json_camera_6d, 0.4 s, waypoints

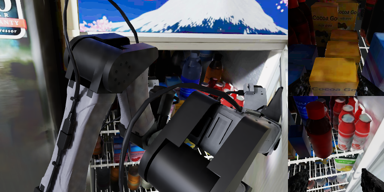R 251 59 697, -3 -13 99, 100 8 4, 60. L -10 12 805, -22 -37 90, 97 -5 22, 52. Camera 529, 8 -83 -55
{"right": {"position": [0.251, 0.059, 0.697], "rotation": [0.084, -0.988, -0.128, 0.996, 0.080, 0.043], "gripper": 0.060}, "left": {"position": [-0.010, 0.012, 0.805], "rotation": [0.037, -0.929, -0.368, 0.974, -0.048, 0.220], "gripper": 0.052}}

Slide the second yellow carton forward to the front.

{"right": {"position": [0.251, 0.059, 0.697], "rotation": [0.086, -0.987, -0.133, 0.996, 0.081, 0.039], "gripper": 0.060}, "left": {"position": [-0.009, 0.015, 0.808], "rotation": [0.064, -0.933, -0.353, 0.981, -0.007, 0.196], "gripper": 0.045}}
